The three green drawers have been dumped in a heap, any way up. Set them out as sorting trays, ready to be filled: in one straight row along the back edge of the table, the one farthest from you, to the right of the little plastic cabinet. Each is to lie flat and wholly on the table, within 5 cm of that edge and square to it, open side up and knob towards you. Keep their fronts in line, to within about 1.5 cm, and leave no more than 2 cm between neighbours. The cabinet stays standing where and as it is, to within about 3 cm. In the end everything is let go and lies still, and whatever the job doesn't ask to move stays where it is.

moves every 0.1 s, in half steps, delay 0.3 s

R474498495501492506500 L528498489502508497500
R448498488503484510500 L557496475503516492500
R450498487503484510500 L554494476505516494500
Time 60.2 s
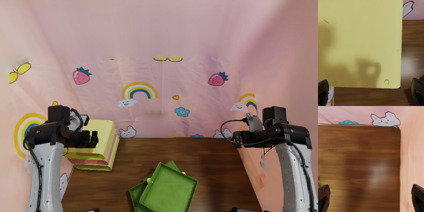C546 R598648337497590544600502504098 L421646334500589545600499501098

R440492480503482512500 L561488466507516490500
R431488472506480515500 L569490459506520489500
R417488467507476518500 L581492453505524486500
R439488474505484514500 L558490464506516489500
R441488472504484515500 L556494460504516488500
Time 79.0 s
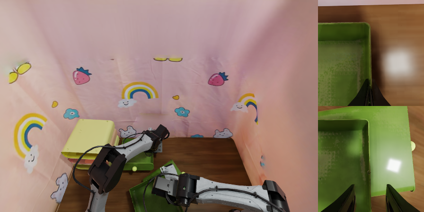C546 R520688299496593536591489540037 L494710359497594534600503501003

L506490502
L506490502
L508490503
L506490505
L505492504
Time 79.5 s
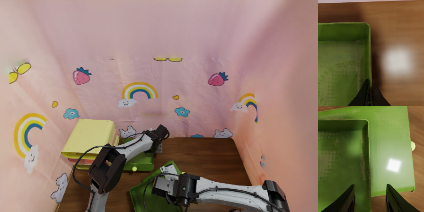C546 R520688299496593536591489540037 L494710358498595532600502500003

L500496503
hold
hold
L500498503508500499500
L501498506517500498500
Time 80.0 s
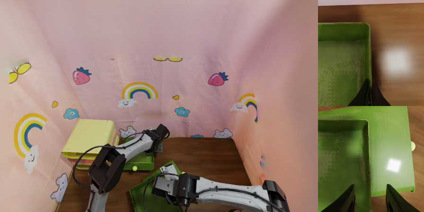C546 R520688299496593536591489540037 L495709359499595533600501500003

L496500505521498499500
L485502494519498505500
L486498495524498505500
L488496496525498504500
L486496495524498505500
L485498494522498507500
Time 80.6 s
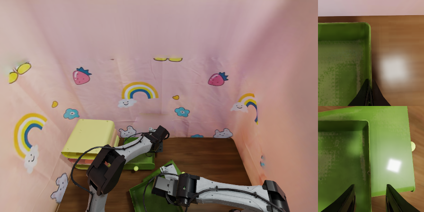C546 R519688299496593536591489540037 L496710361502590543600497500003

L485504494518498506500
L486510492512498507500
L484514491510498507500
L486512492508498506500
L488512489505500504500
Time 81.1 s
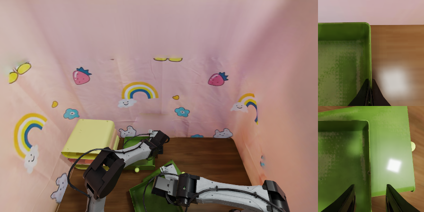C546 R519688299496593536591489540037 L496711362503584555600497500003

L488510489
L491510488
L492508487
L492508487
L492508487
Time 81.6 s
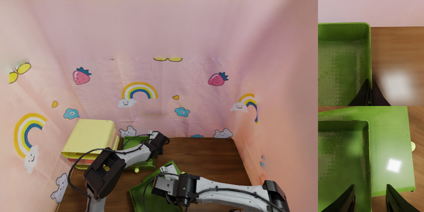C546 R519688299496593536591489540037 L496711363501581558600499501003

L494506488
L498504493
L501502496
hold
hold
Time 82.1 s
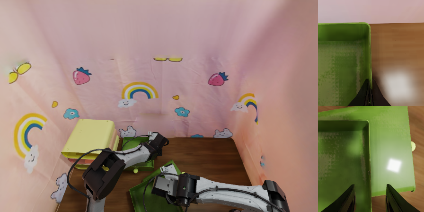C546 R519688299496593536591489540037 L495712362500581558600500500003

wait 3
L500500500500498500520
L500500500500498500520
L500500500500500500511
hold
hold
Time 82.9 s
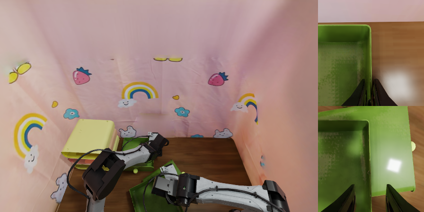C546 R519688299496593536591489540037 L495712361500581558600499501011

hold
R499518512
R497538520503498500500
R499554524
R515570526500498490500
R519562525500498490500 L498484489
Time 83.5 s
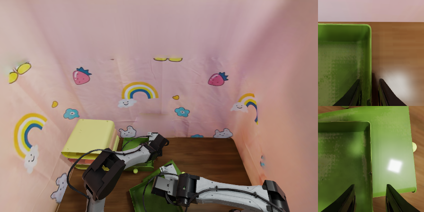C546 R518688300493593536591491540037 L495712361501581558600498502022

R520550520500498490500 L497470480
R521540516499498492500 L499462474
R519530512499500492500 L501462478
R520524507499500492500 L497474480
R519520505499500494500 L495482484
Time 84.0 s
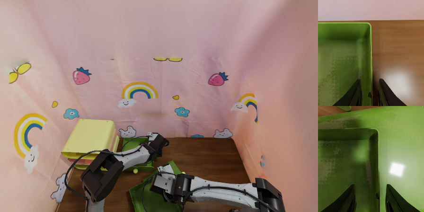C546 R516697303492592537591491541037 L495710359501582558600499500022

R519518505 L494486485
R519516505499500494500 L495486486
R516514505 L495486486
R514510505 L495486486
R508506503 L496486489
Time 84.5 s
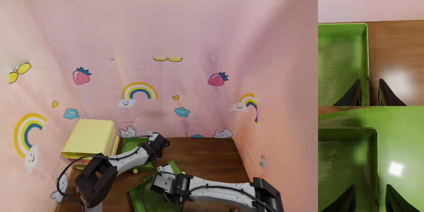C546 R517699304493593537591490541037 L495705356502581558600499498022

R504502501501500498495 L495492494
R502500501500500500495 L495496496
R500498500500500500491 L495500496
R500498500500500500491 L495500496
R500498500500500500491 L495500496
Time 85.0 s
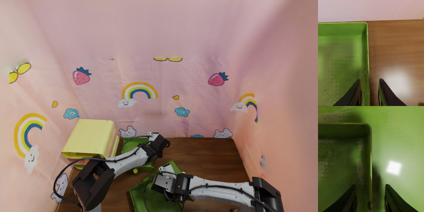C546 R518700304495593537590488541034 L495702355502581558600499498022

R500498500500500500491 L495500496
R500498500500500500491
R499498502500500500492
R500498500500500500493
R499498502500500500495
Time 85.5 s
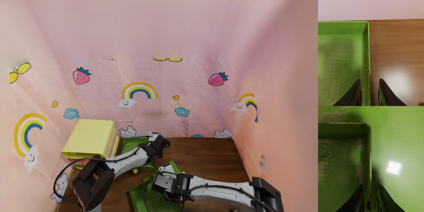C546 R518700304496593537590488541017 L495702354501581558600499500022

R499498502502500501495
R499498502502500501495
hold
hold
hold
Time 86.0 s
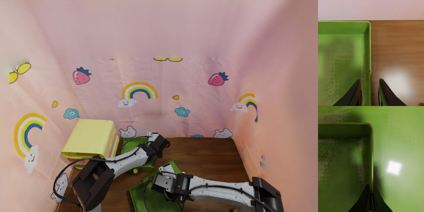C546 R518700304495593537590489541003 L495702354501581558600499501022

R503500500500500500506
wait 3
R503480502
R506460505
R522434517504504498500
R533416533506506499500
R540414543509508502500
R539418547511508506500
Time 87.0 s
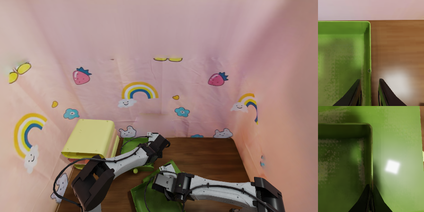C546 R520699304497593536590487541003 L495702354501581558600499501022

R545428544509506504500
R524446531508502506500
R529452527506504505500
R542452527503504502500
R559448532502508501500
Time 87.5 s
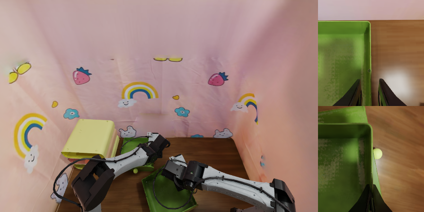C546 R534687311507593537591479535003 L495702354501581558600499501022

R535454524504504505500
R534462521501504506500
R548470519495506504500
R564472521490510503500
R538476513494504508500
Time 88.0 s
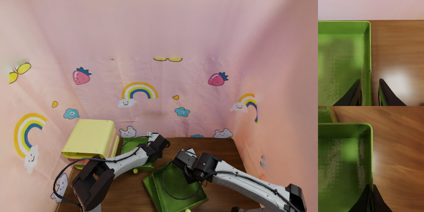C546 R545682315513593536592476531003 L495702354501581558600499501022

R536488509489504512500
R546500509481506515500
R554508508478508516500
R550526507476506522500
R543544510473506529500
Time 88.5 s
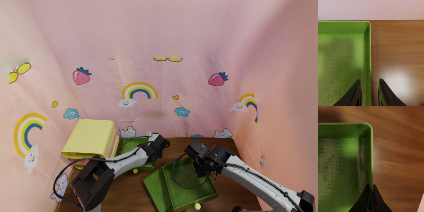C546 R559680319517594529594476524003 L495702354501581558600499501022

R526540509478502529500
R513542520483500532500
R509552532488500536500
R512558537487502538500
R514558538489500534500
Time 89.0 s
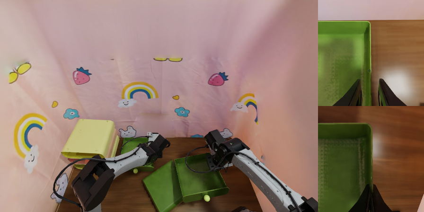C546 R574685323510598515598488514003 L495702354501581558600499501022

R512554544497498533500
R514554551501500531500
R501538531501498526500
R505534534503498520500
R512534544508498516500
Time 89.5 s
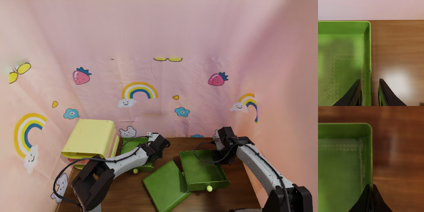C546 R582696333495599513600504508003 L495702354501581558600499501022

R526542558511502516500
R513534535505500514500
R515528536504500508500
R518522546510502503500
R526524555512504501500
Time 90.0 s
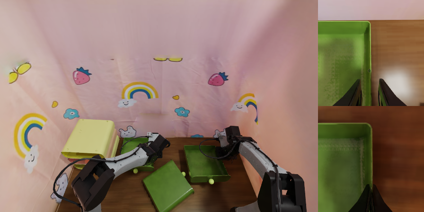C546 R589703343490598520599509505003 L495702354501581558600499501022

R524518548510504500500
R522514544508502496500
R519504545509502494500
R517498543511502496500
R516494542510504497500
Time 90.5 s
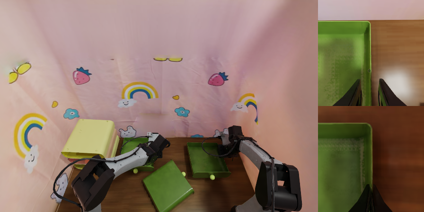C546 R595709350493596525600507503003 L495702354501581558600499501022

R513492540510504497500
R511494538508502499500
R509492537508502499500
R510492540508502499500
R508492539510502500500
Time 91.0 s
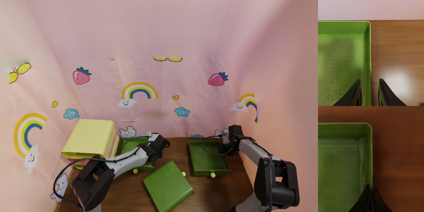C546 R599710354498596528600502502003 L495702354501581558600499501022

R505492534510502500500
R502492527506502502500
R497492523505502504500
R497492523505500504500
R497492523505500504500
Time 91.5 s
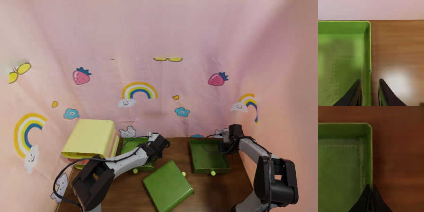C546 R601710357500595531600499501003 L495702354501581558600499501022

R496492522505500504500
R497494518505500504500
R496496512
R497498508
R496498505
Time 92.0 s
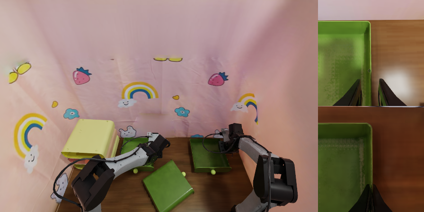C546 R601710358501595531600499501003 L495702354501581558600499501022

R496500502
R496500502
hold
hold
hold
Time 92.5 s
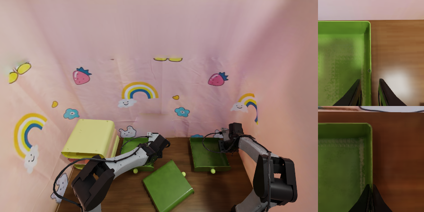C546 R601710359500595533600499501003 L495702354501581558600499501022

hold
R501506506
R499512512502502501500
R499514514
R499512512
R498512506
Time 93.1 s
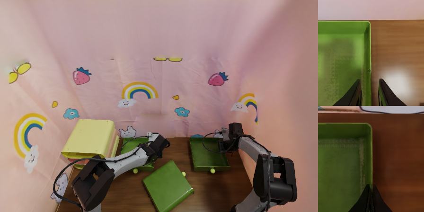C546 R601710360500594533600500501003 L495702354501581558600499501022

R498512506503500500500
R498516503
R495518496
R495520486
R495518484493498500500
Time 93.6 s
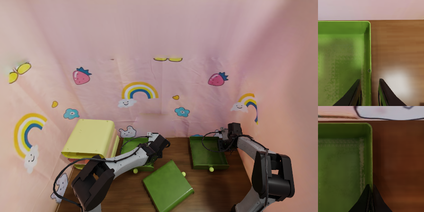C546 R601712363500593536600500500003 L495702354501581558600499501022

R495518484493498500500
R495518484493498500500
R496516485493498500500
R496516485493498500500
R496516485
R496516485
R496516485
R498510489
R499508492
R500508493
